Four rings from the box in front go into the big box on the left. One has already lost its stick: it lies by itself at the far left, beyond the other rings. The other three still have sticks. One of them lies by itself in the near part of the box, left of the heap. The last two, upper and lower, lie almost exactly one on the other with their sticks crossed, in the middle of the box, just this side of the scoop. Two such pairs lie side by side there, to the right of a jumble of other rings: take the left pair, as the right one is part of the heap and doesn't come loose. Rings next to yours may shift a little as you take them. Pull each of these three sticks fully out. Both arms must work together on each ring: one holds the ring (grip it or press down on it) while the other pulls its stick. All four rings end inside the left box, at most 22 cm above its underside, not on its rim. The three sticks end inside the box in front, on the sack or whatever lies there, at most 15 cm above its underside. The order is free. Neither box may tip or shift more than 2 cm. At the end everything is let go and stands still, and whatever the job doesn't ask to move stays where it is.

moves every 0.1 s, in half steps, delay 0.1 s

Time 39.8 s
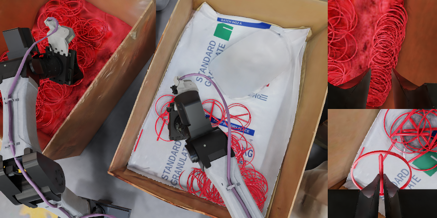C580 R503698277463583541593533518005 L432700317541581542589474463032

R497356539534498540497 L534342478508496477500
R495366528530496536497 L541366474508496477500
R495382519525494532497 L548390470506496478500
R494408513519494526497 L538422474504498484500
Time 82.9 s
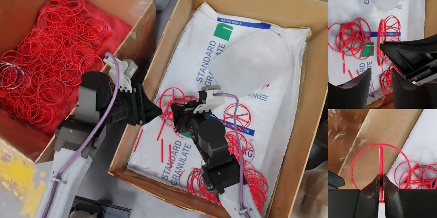C580 R505686291459537583585550519005 L494678286573555540567431473032

R472454504519484512497 L505482520510498494500
R470458501518482511497 L504486516509498495500
R477472497511486507497 L502492508503498498493
R485486495505490504497 L501498502499498498493
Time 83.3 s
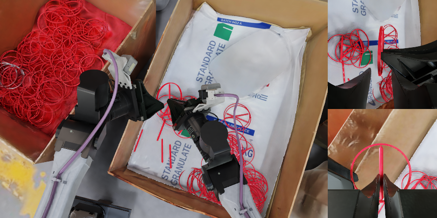C580 R502679292453527584581552528005 L496674289574550545565432468030

R491492496502492503497
R491492496502494503497
R492492498504494502497
R495494499504494502497
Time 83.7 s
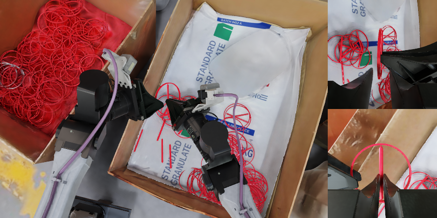C580 R502679292452526584580553529005 L496674289574550545565431469026

R494494497503494501497 L497502499500500500474
R494496497 L497502499500500500474
R495498499 L499502498500500500490
R495496499
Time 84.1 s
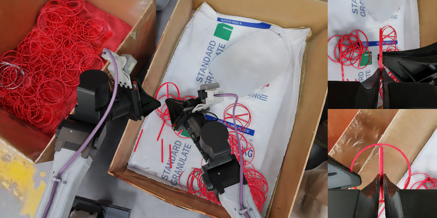C580 R501679292452526584580553530005 L496674289574550545565431469003

R495498499
R495496499
R495496499
R495496499
R503488494
R512478489
R529460481
R542442476
